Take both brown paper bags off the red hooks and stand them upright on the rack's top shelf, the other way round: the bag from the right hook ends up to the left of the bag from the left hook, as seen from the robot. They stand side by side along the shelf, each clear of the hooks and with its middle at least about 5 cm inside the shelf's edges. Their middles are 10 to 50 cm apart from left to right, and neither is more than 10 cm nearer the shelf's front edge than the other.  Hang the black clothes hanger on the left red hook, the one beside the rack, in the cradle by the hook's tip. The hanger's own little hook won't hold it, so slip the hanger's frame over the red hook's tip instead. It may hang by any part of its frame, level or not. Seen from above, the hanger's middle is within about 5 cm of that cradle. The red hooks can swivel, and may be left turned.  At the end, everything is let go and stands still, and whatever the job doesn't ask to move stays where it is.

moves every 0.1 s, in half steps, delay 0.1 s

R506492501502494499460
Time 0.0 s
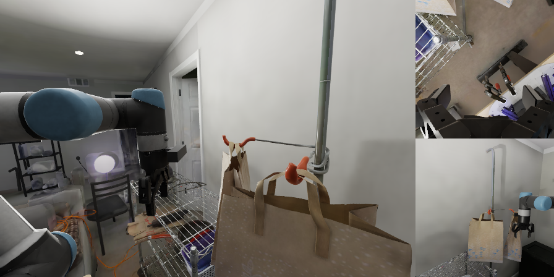C510 R462560352501600500490500401085

R512482503503490495460
R529458505509476488460
R542440508513466484465
R559420510517452479480
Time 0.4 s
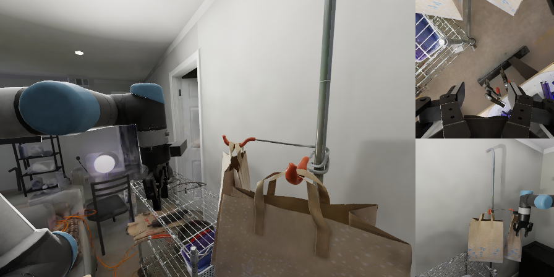C510 R466553353506600505503505400040

R566414512519448475492
R571412513520444474500
R572416514520444474500
R575422517519444475500
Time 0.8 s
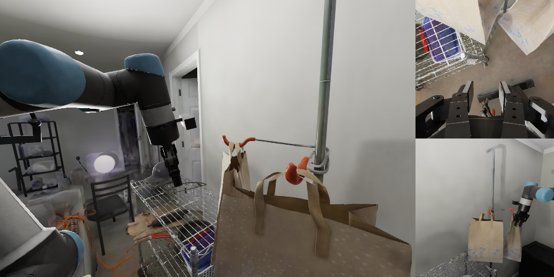C510 R478537356518596521537513408032

R577426521519444475500
R581430522519444475500
R584434523521444475500
R579444522520448477500
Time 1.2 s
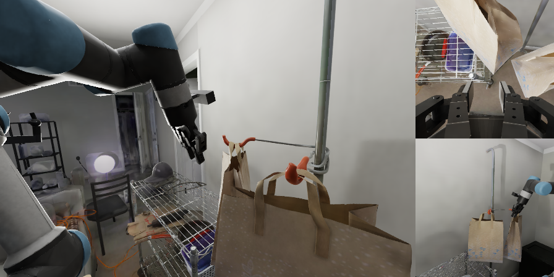C510 R493524360522589539569514429032

R576450522518450478500
R562462517514460482500
R552470515512466486500
R533482510508478491500
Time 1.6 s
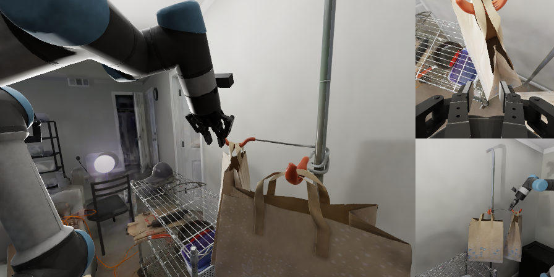C510 R505516363520582554587510451032

R523488507505486493500
R510496503503494498500
hold
hold
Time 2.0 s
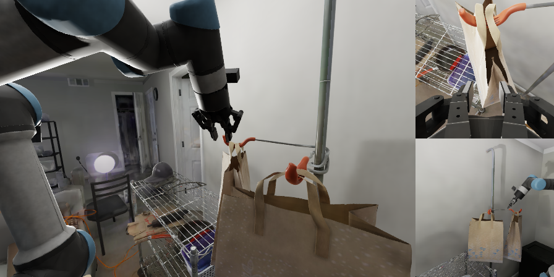C510 R508514364519580557590509457032

hold
hold
R501514504
R501524507
R504556518498502501500
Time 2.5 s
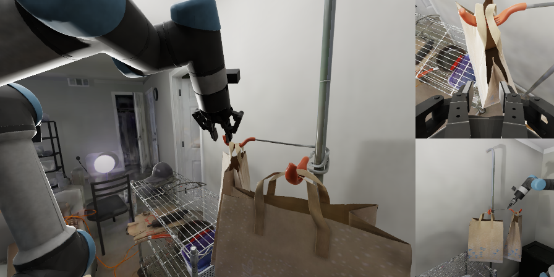C510 R508516364519580557590509457032

R504576525
R505588532
R506582531
R508574532
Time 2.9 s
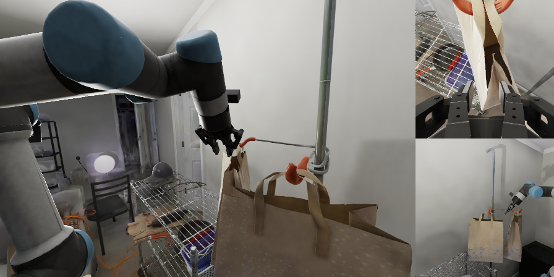C510 R509529369519580556590509457032

R508570532500502500500
R508564532
R509562531
R506546523
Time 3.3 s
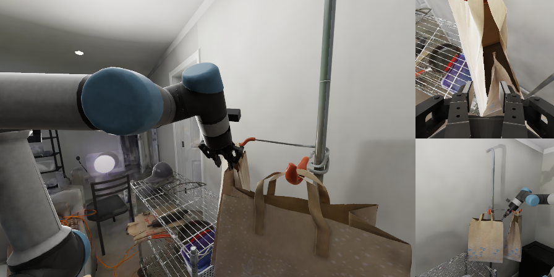C510 R511540375520580556589508456032

R502534516
R499518506
R500512503
R498506501
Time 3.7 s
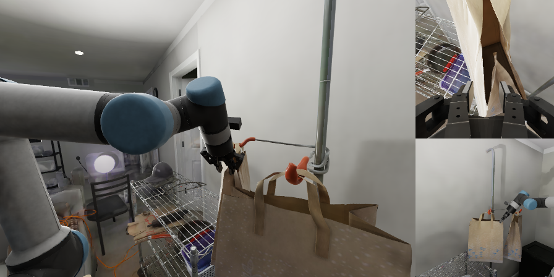C510 R512544377520580556589509456032

R498506501
hold
hold
hold
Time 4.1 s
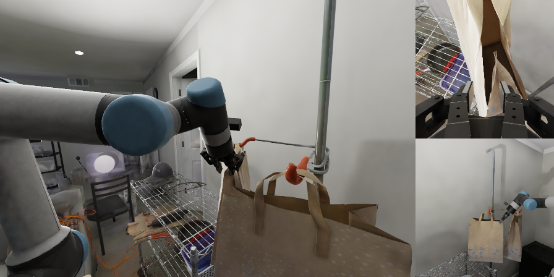C510 R512545377520580556589509456032

hold
R500500500501500502468
R500498500501500502468
R500498500500500500471
R500496500499500498486
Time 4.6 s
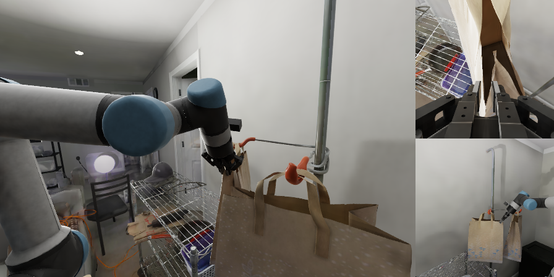C510 R512545377519580556589510456012

R500496500500500500488
R500496500500500500488
R496482498500500500488
R495470497
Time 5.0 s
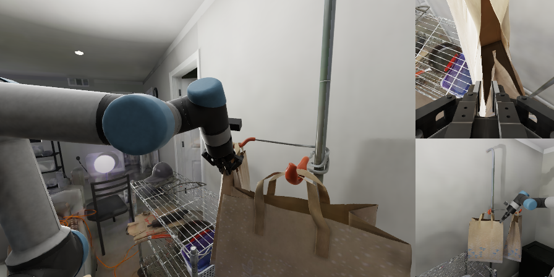C510 R512544377520580556589509456012

R489450493
R487438493
R488446491
R491460495
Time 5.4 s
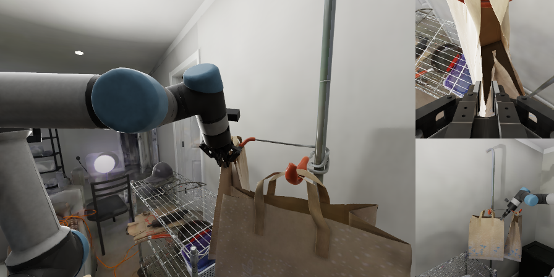C510 R509535376519581556589510456012

R498482497
R499488498
R500494500
R500494500
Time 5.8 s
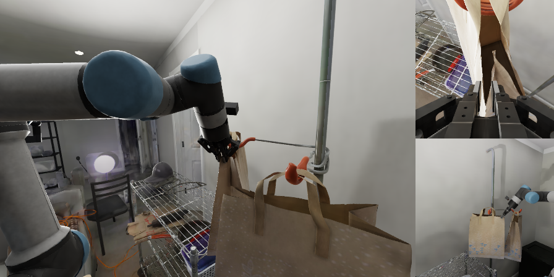C510 R509533375519581556589509456012

R500494500
R500496500
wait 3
R488498504
R475496507
R445494518
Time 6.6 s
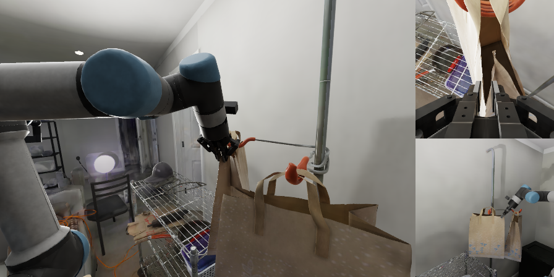C510 R507532376520580556589509456012

R425492524
R407492530
R407492530
R412498544500506500490
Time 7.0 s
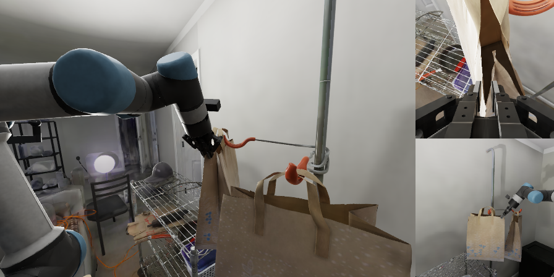C510 R493530381520580556589509456012

R419502559501512502490
R441510593500524503490
R460516613498534504490
R473522631498542504490
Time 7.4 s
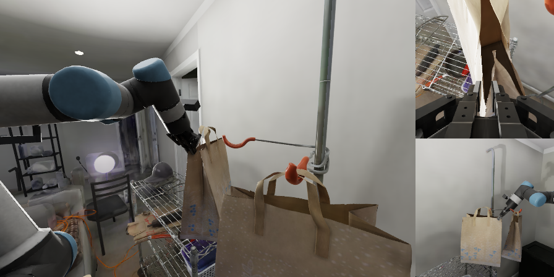C510 R481530396527580554583509445012

R475526629501544504490
R476526631501542504490
R478524630500542503490
R479524616498538504490
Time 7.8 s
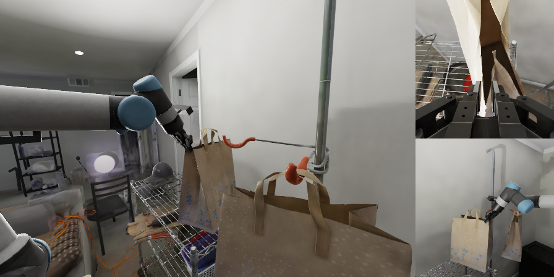C510 R477534419538581545565511425012

R482528603500534503490
R487542574500524503490
R492554557498518501490
R496560531498510501490
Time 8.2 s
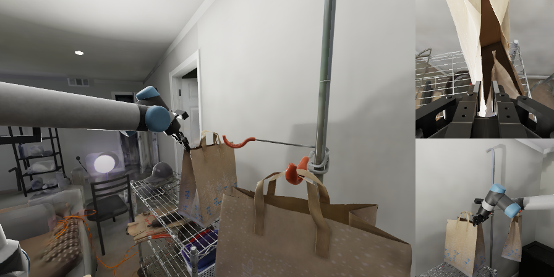C510 R474540434544581538551512415012

R498562520498506501490
R499546506
R500532503
R500518500
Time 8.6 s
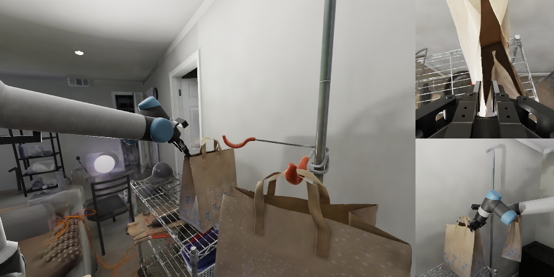C510 R474547437545581537549512414012

R500516500
R500514500
R500512500
R499512498497500500522
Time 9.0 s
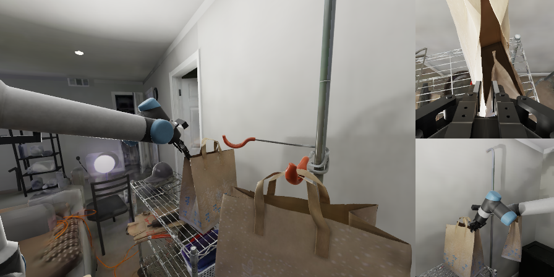C510 R474548437545581537549512414012

R499512498497500500522
R499512498498500501522
R500508500500500500511
R500504500
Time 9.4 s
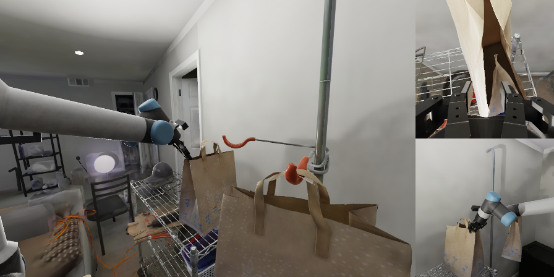C510 R473549436545582537549512414034

hold
hold
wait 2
R496488495
R491476492
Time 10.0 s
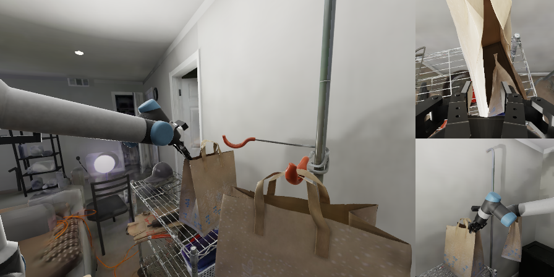C510 R473549436545582536549512414034

R475446484
R462424481
R444434526497502505500
R436462574493502508500
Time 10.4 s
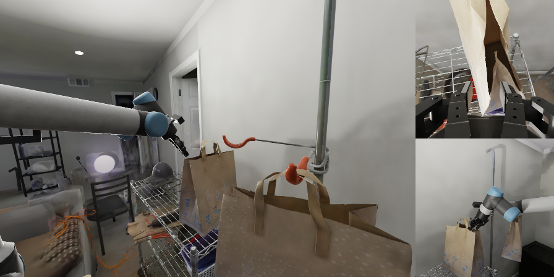C510 R467539434544582535549511413034

R429492617490502513500
R430502621489502511500
R432514627490504513500
R432518627489504511500
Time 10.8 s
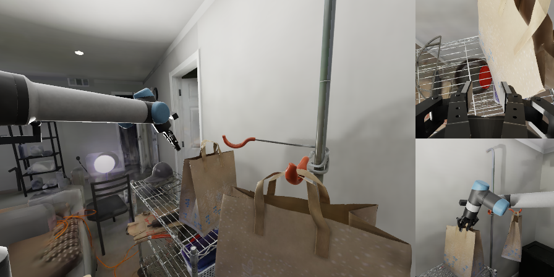C510 R455540456538588529546509412034

R437532626490502513500
R438542625489502511500
R445562620489502511500
R449570616489504511500
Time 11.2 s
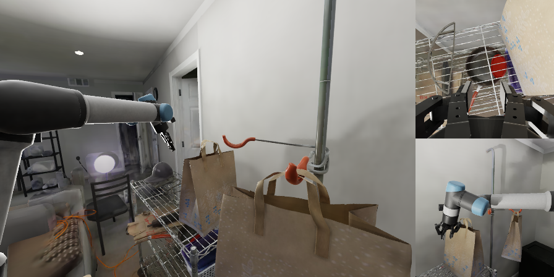C510 R444547479531593522544506411034

R459590606489502511500
R466598598491502512500
R474614587493502511500
R481620579493502511500
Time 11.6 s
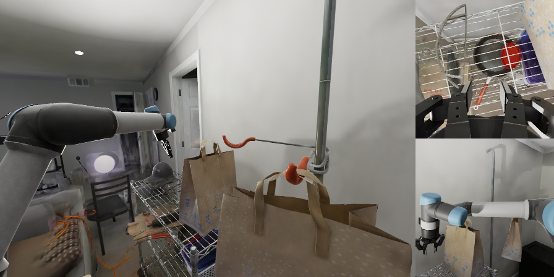C510 R437565497524596515543504410034

R488630566493502508500
R495632558495500507500
R498636550495502507500
R501636550495502507500
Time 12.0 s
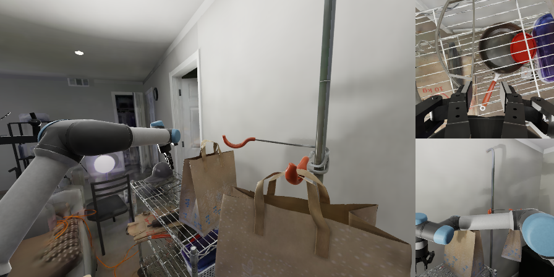C510 R436589507520597511542502409034

R500628546495502507500
R501620543497500505500
R500596536
R499580531497500502500
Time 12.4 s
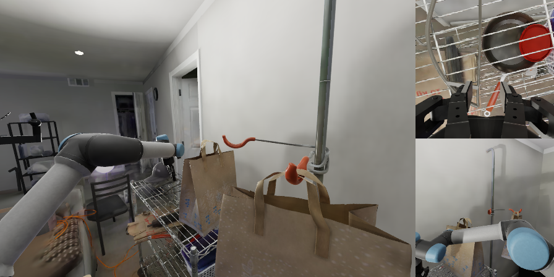C510 R436612515517598508541500409034

R499548521
R498534514
R498514507
R498506504
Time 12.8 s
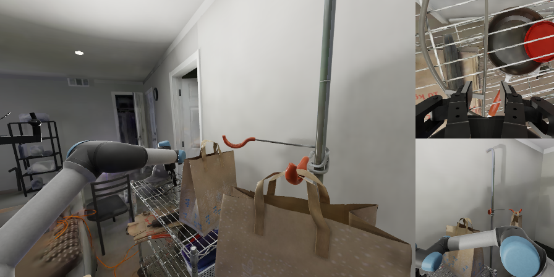C510 R436619517516598507541499409034

R498498504
hold
hold
hold
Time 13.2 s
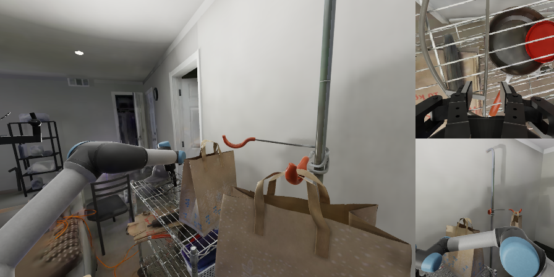C510 R436619517516598507541499409034

hold
R504510502
R508522504
R512540506
R515548506
R514548504
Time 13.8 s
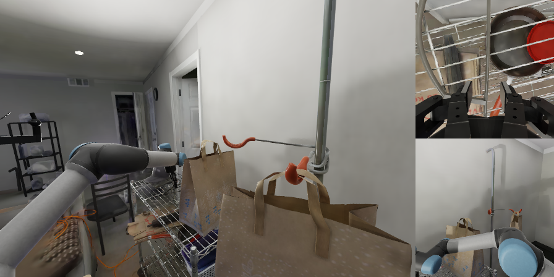C510 R438625518516598507541500409034

R511544504
R507532502
R506524501
R506510501
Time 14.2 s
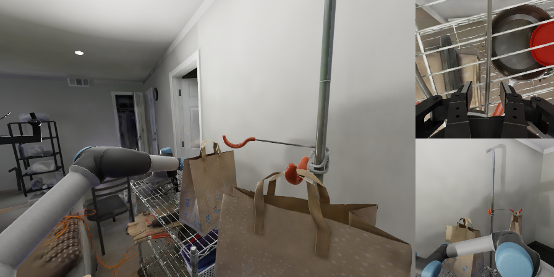C510 R439631519516598507541500409034

R504506499
R504502499
R503502498
R503502498
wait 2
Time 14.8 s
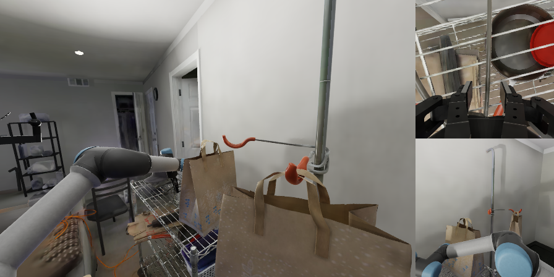C510 R439631519516598507541500409034

hold
hold
R500498500500502500466
R500498500500502500466
R500498500500500500469
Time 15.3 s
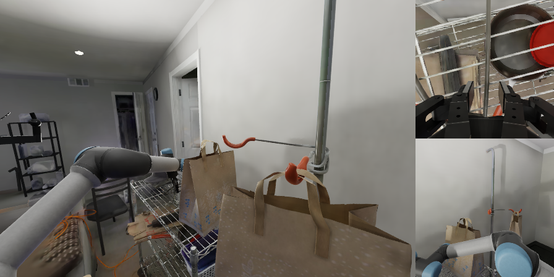C510 R439631519516598507541500409016

R500500500500500500484
R500500500500500500491
R500500500500500500491
R500500500500500500491
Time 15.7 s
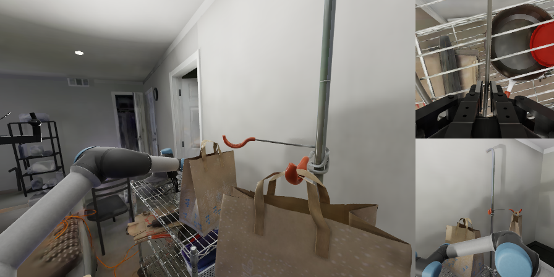C510 R439631519516598507541500409009

hold
hold
hold
hold
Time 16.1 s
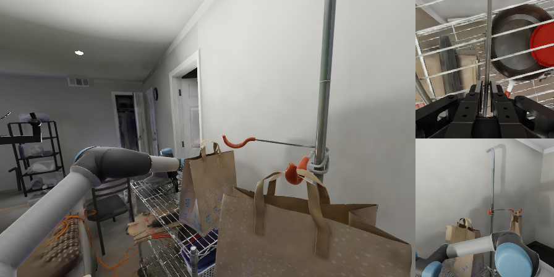C510 R439631519516598507541500409009

R500488500
R500476500
R498446491
R496422482
R493414475
R492426473
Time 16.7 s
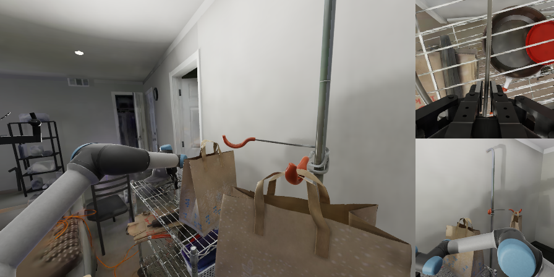C510 R439621516516598506541499409009

R494448479
R496462485
R498480494
R500486497
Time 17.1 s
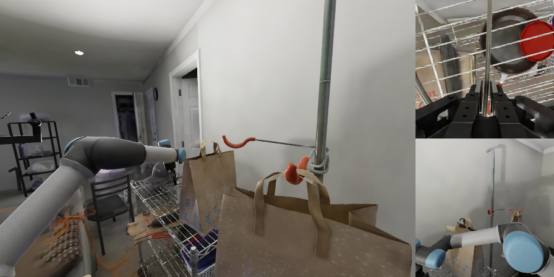C510 R438615513516598507541499409009

R500490500
R500492500
R498494501
hold
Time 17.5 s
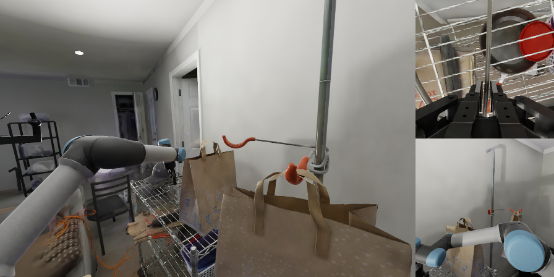C510 R438614513516598507541500409009

hold
R499484498
R498470494499498496491
R495434484498496491491
R491408476496494485491
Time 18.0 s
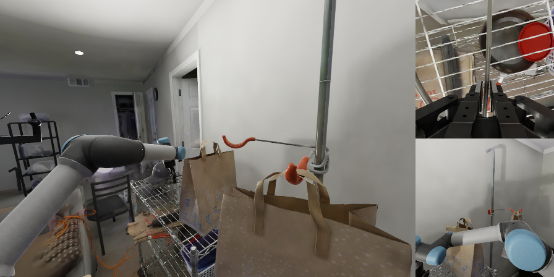C510 R437609512518598506542498409009

R490376465496492482491
R490366462494492479491
R494356457494490479491
R495358455493490478491
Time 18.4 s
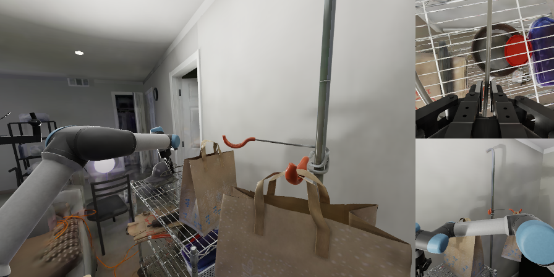C510 R436586505529596504545490411009

R500360449494490477491
R503360446494490477491
R511362440494488477491
R514366438494488477491
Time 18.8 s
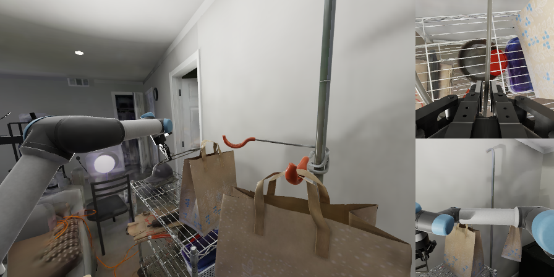C510 R437561495542591503549480415009

R521370433493486475491
R524372430490486475491
R531376422490486475491
R534378420490486475491
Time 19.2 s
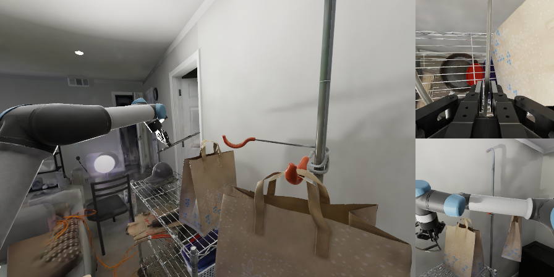C510 R441537483555583503552468421009

R540386415487486474491
R547388414485486474491
R553396409483486472491
R558400406483486472491
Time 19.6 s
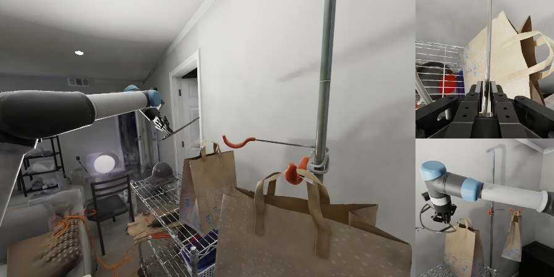C510 R449517468568574502553454429009

R564410401479486473491
R568418398477488475491
R574432393475488474491
R576440389475488474491
